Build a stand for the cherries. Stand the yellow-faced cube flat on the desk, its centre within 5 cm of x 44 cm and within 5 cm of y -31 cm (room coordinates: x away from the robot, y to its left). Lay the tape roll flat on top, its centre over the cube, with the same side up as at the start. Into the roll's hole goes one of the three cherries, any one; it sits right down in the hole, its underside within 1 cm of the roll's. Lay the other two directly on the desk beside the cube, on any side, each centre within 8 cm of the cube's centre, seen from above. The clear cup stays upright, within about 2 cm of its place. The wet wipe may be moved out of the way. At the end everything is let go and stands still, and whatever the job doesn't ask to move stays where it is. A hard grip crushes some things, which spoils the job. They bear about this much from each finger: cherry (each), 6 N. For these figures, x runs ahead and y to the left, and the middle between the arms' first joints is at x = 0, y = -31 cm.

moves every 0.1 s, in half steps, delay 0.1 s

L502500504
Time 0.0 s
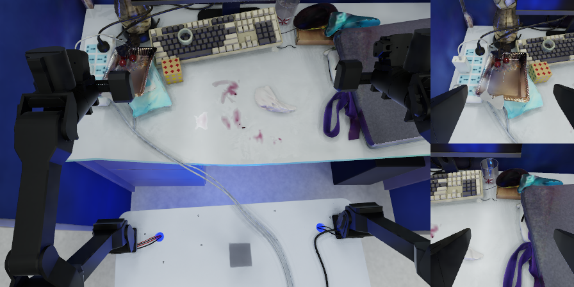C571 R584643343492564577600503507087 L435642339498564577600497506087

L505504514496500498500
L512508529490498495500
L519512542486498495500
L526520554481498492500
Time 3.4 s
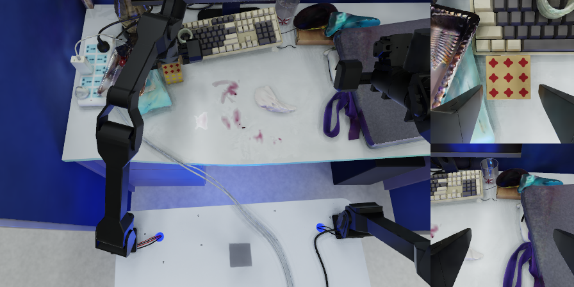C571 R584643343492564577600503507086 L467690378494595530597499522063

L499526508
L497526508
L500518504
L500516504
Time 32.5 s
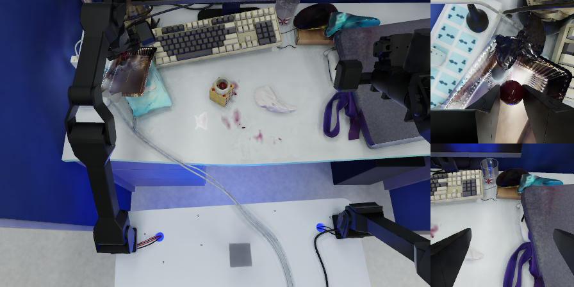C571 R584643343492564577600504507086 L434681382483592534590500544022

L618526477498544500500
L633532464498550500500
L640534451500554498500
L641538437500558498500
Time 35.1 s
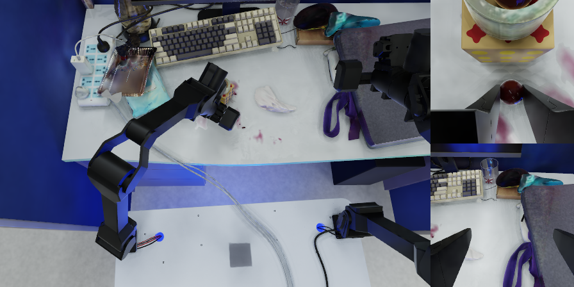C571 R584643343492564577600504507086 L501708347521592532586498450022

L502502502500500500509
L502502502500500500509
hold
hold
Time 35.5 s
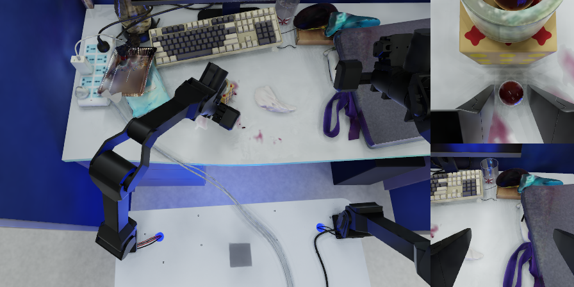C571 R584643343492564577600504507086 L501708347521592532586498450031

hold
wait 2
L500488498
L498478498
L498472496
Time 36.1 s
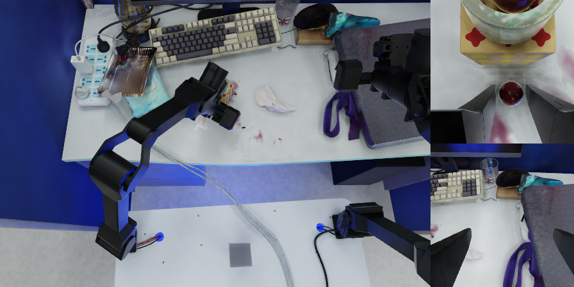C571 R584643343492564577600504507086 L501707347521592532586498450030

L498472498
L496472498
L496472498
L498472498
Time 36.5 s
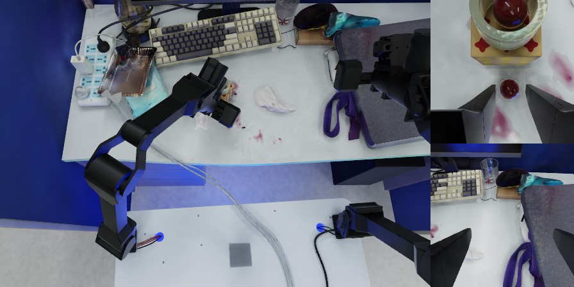C571 R584643343492564577600504507086 L501702347521592532586498450030

L498474498
L498474496
L498472496
L500484498
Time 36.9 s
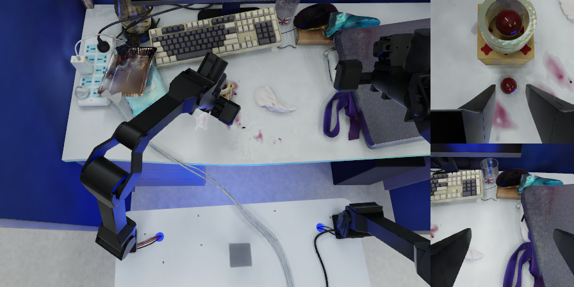C571 R584643343492564577600504507086 L500696346521592532586498450030

L498494500
hold
hold
L487498511500492500500
L452490544502468502500
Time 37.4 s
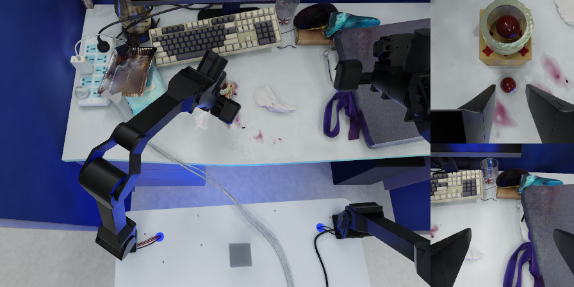C571 R584643343492564577600504507086 L500695346521592532587498450030

L405478587504440502500
L357468613508416503500
L318462616510402503500
L293458604514396503500
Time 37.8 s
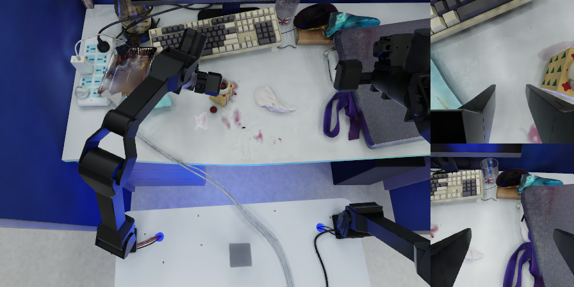C571 R584643343492564577600504507086 L479690365502591541600501492030

L285456579516398503500
L301460554518408503500
L339468529516428503500
L401480514510456501500
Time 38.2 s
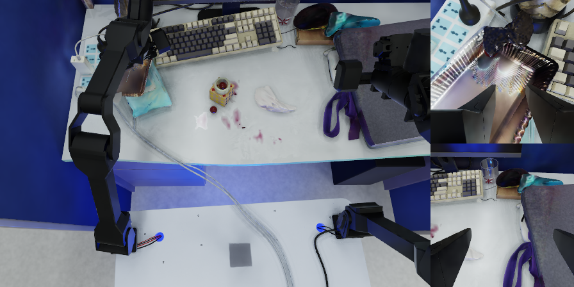C571 R584643343492564577600504507086 L437682381471586542583501556030

L460494503504482500500
L494500500
hold
hold
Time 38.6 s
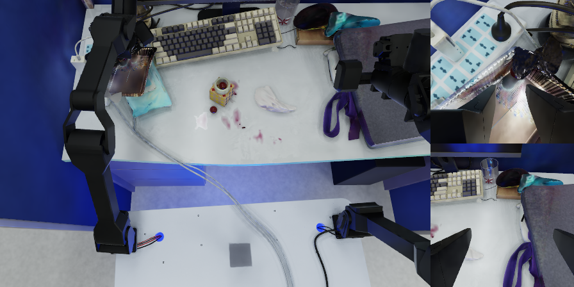C571 R584643343492564577600504507086 L429681382465584540574499567030

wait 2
L500506504502512502500
L498514506502522502500
L500516506502524502500
L500512504504520502500
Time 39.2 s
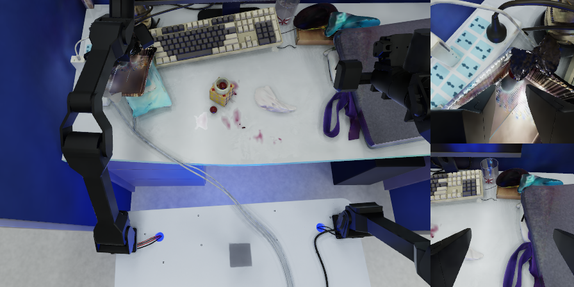C571 R584643343492564577600504507086 L428682382468584544580500559030

L498512504504518502500
L500510504504520502500
L498508504502516500500
L500508504502514500500
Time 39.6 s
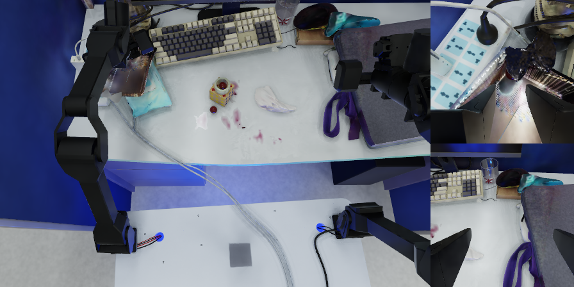C571 R584643343492564577600504507086 L429684383473582550587499548030

L500510504502514500500
L500508504504514502500
L498508502502514502500
L498510502502514500500
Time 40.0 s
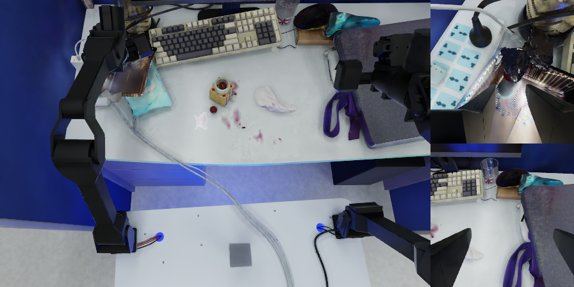C571 R584643343492564577600504507086 L428686384478581554592499540030

L500506502502508500500
L502506502502508500500
L500508502502512502500
L498508502502514502500
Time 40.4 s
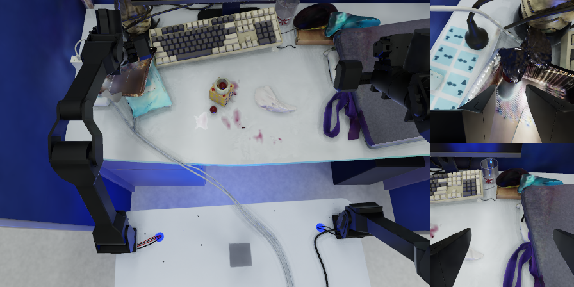C571 R584643343492564577600504507086 L428687384481580557594498534030

L498508504502514502500
L500508504502514500500
L502506502502510500500
hold
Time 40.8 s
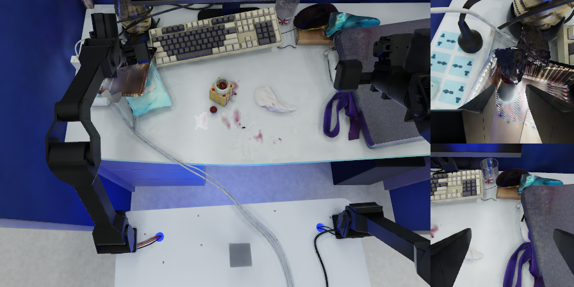C571 R584643343492564577600504507086 L428689385487580559597498524030

hold
hold
hold
L500510506
L499520512
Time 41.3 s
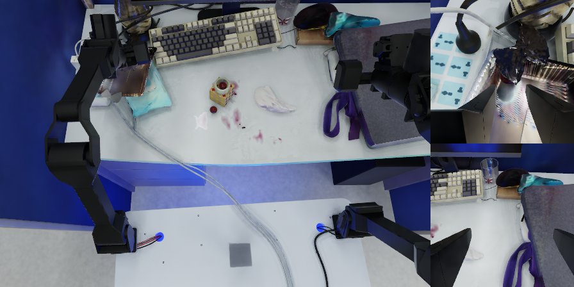C571 R584643343492564577600504507086 L428689385487579560597498523030

L497524518
L496522520
L496520520
L496520520
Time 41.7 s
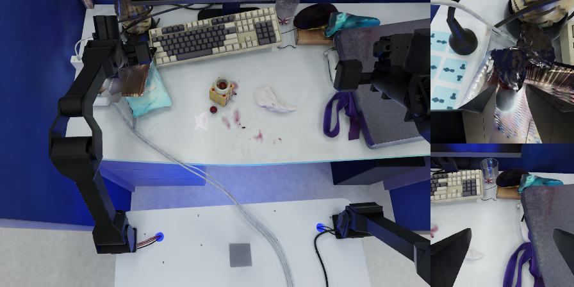C571 R584643343492564577600504507086 L428694388487579559597498523030

L497516518
L497514516
L499508512
L499508510
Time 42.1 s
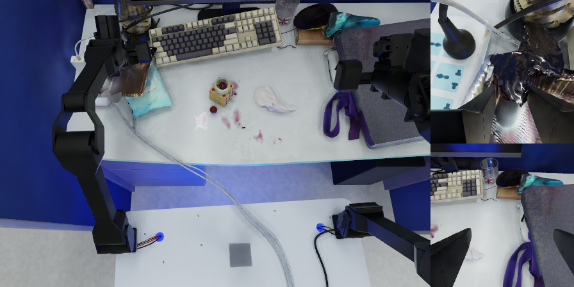C571 R584643343492564577600504507086 L427697391487579559597498524030

L499506508
L502504506
L500502502500500500492
L500500502500500500492
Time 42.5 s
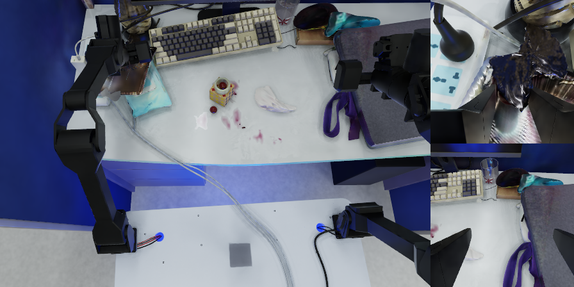C571 R584643343492564577600504507086 L427698392487579559597498524027

hold
hold
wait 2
L502494498
L502490496
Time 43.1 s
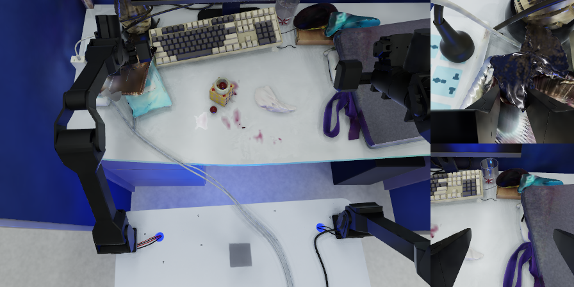C571 R584643343492564577600504507086 L427698392487579559597498524021

L501488490
L503490488
L503490484
L506488480
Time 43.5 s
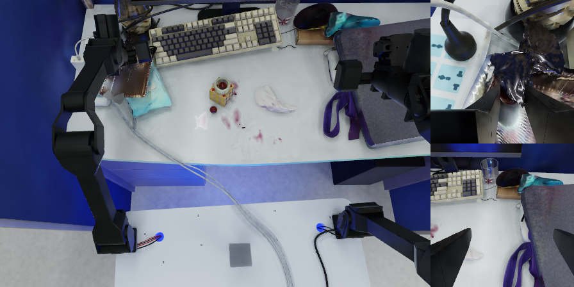C571 R584643343492564577600504507086 L427696390487579559597498524021

L506486478
L506484478
L507480485
L507476489
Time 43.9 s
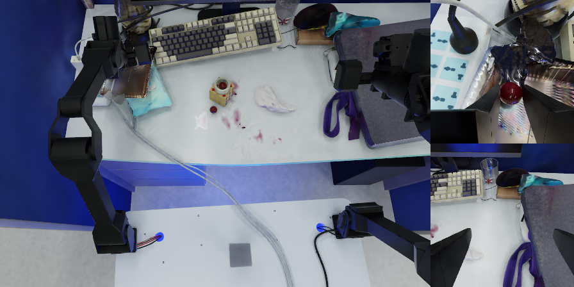C571 R584643343492564577600504507086 L428693387487579559597498523021

L507474492
L506472498
L506472500
L506474500
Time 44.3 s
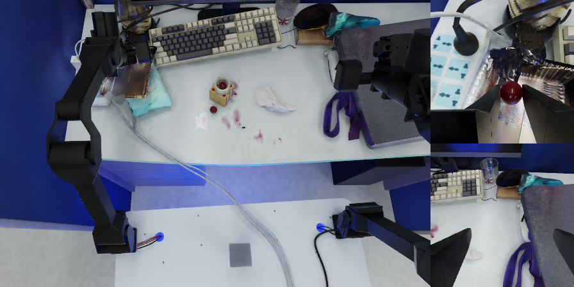C571 R584643343492564577600504507086 L429688386487580559597498523021

L506474500
L506472500
L506472500
L508472499
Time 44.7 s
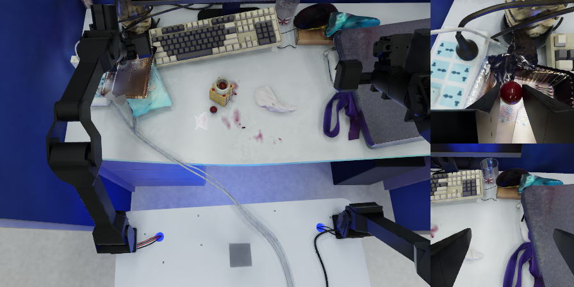C571 R584643343492564577600504507086 L431683386487580559597498523021

L506474500
L506472500
L502482500
L502494500
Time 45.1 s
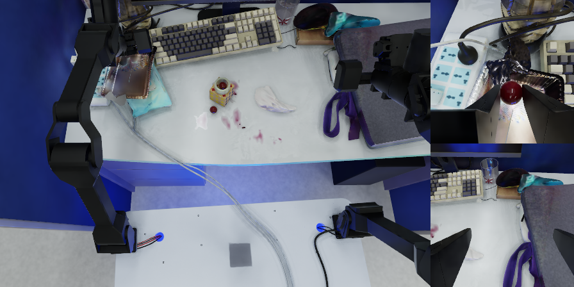C571 R584643343492564577600504507086 L432677386487579559597498523021

hold
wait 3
L516504497500504500500
L557518488500518500500
L612534473498536500500
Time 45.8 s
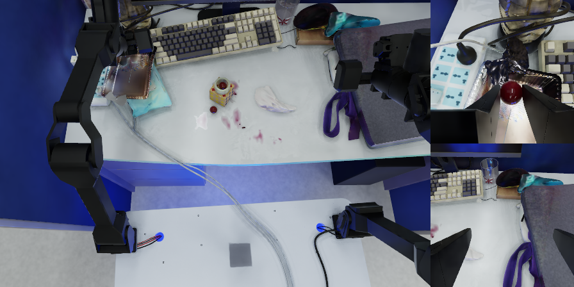C571 R584643343492564577600504507086 L434678385488579560598498522021

L654544454500552500500
L674554430500560500500
L676558408500564500500
L661556392500564500500
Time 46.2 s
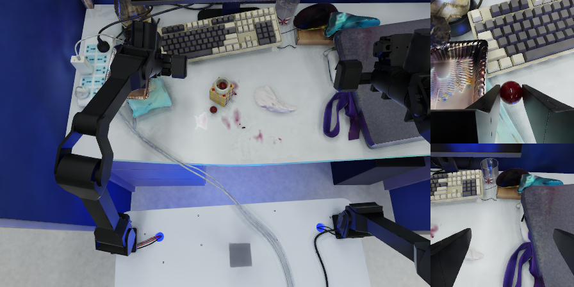C571 R584643343492564577600504507086 L465687374510580560599498486021

L635552390500558500500
L600540406500546498500
L557524438500528500500
L522508474500510500500
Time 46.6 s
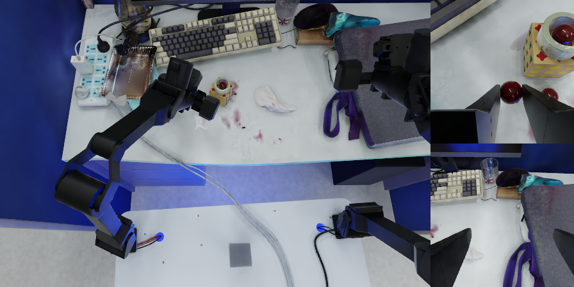C571 R584643343492564577600504507086 L489696353531580552587497452021

L502500494
L498502500
hold
hold
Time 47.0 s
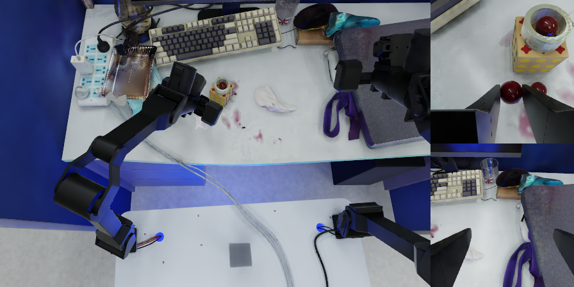C571 R584643343492564577600504507086 L491696351533579551586497449021

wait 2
L504510502
L504522506
L503528508
L505524508
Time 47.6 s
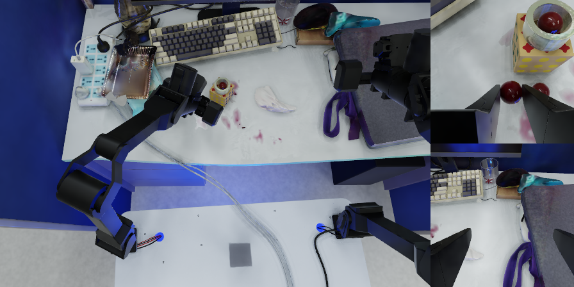C571 R584643343492564577600504507086 L491699352533579551586497449021

L502516504
L502514504
L504518504
L504518506
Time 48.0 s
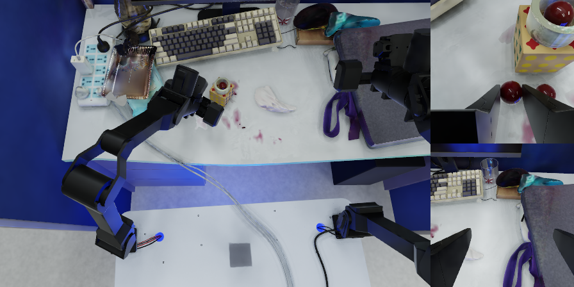C571 R584643343492564577600504507086 L492702353533579551586497449021

L502516504
L502514504
L502510502
L500506502
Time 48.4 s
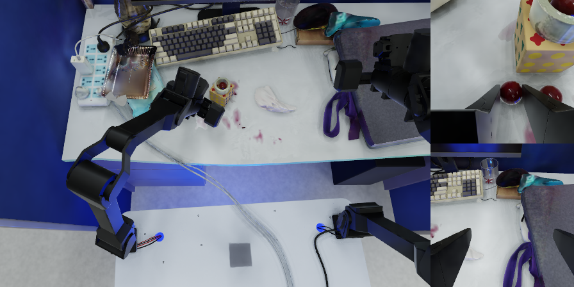C571 R584643343492564577600504507086 L492705354533579551586497449021

L500506502
L500504502500500500509
L500500500502500500509
hold
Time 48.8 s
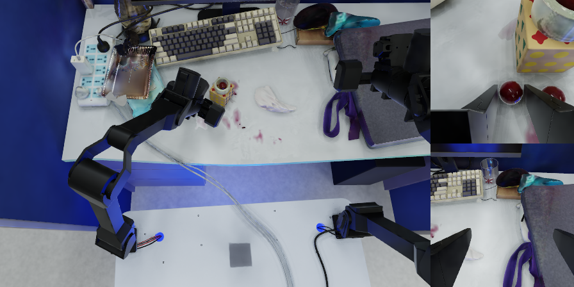C571 R584643343492564577600504507086 L492706354533579551586497449029

hold
hold
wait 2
L500490498
L498478496
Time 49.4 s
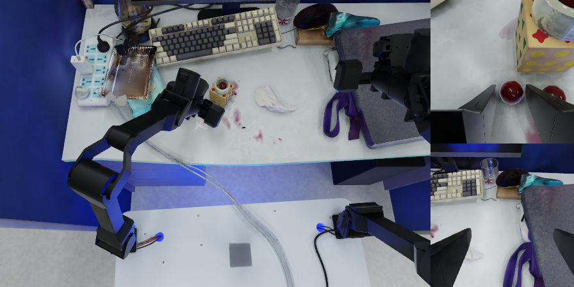C571 R584643343492564577600504507086 L492706354532579552586498450030

L498470494
L496470494
L498480496
L500492500
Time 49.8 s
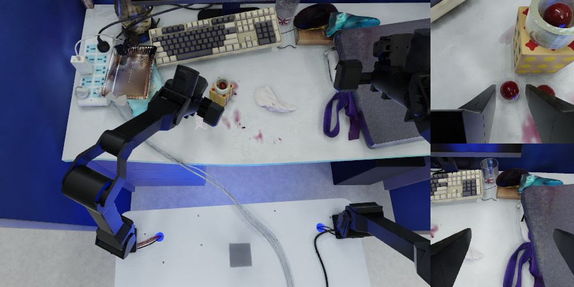C571 R584643343492564577600504507086 L492701353533579552586498449030

hold
hold
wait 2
L496486494
L490444479502496498500
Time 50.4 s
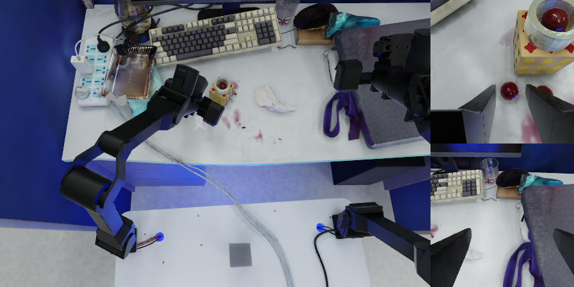C571 R584643343492564577600504507086 L492700353533579552586498449030

L479400456502492498500
L471380439504490498500
L467394437504490498500
L476430454504494498500
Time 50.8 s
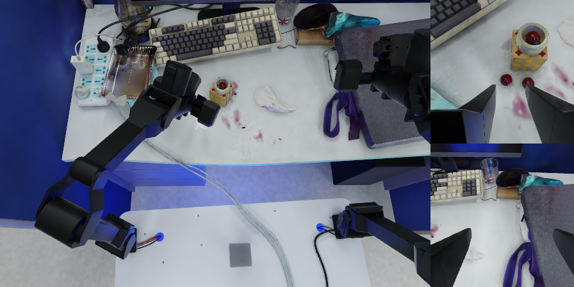C571 R584643343492564577600504507086 L487681344531578555589498454030

L490472477
L498496494
hold
hold
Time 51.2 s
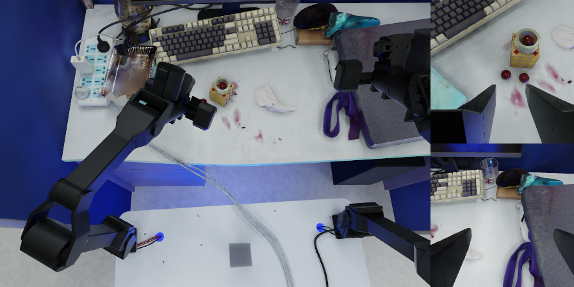C571 R584643343492564577600504507086 L485675340530577557590498456030

hold
hold
hold
hold
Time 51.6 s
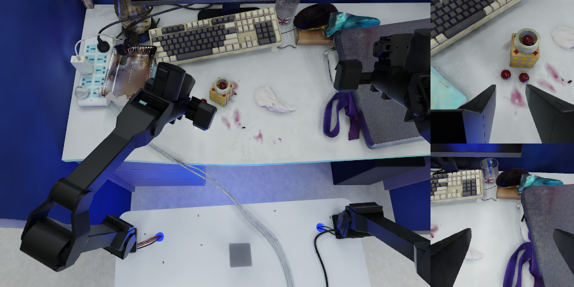C571 R584643343492564577600504507086 L485675340530577557590498456030

hold
hold
hold
hold
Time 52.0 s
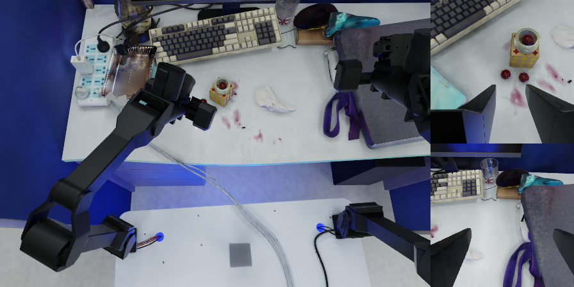C571 R584643343492564577600504507086 L485675340530577557590498456030

hold
hold
hold
hold
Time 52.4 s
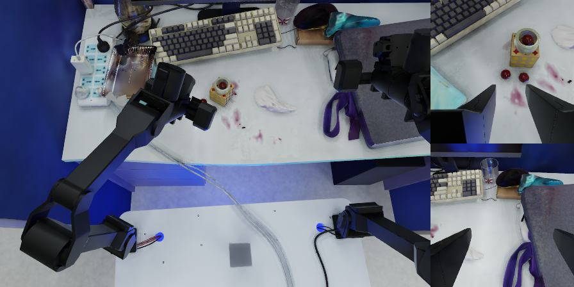C571 R584643343492564577600504507086 L485675340530577557590498456030

done
